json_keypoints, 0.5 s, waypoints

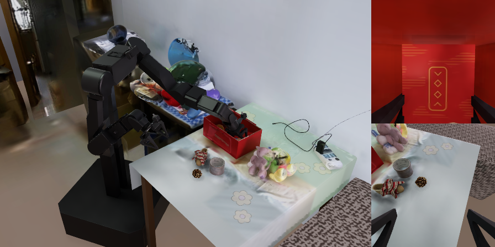R 342 -240 204, 81 -10 -58, -12 -99 0, 99. L 668 118 51, 48 18 -86, 79 -51 33, 70. Camera 903 -1472 1230, -28 78 -56, 94 33 0
{"right": {"points": [244.7, -228.5, 273.1, 349.1, -181.0, 203.9, 334.6, -299.4, 203.5]}, "left": {"points": [610.6, 96.2, 154.1, 703.8, 95.5, 66.2, 633.0, 141.4, 36.3]}}

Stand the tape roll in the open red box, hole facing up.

{"right": {"points": [244.8, -228.3, 273.1, 349.2, -180.8, 203.9, 334.8, -299.1, 203.5]}, "left": {"points": [611.1, 95.3, 156.6, 712.7, 89.4, 72.7, 626.3, 145.6, 35.6]}}
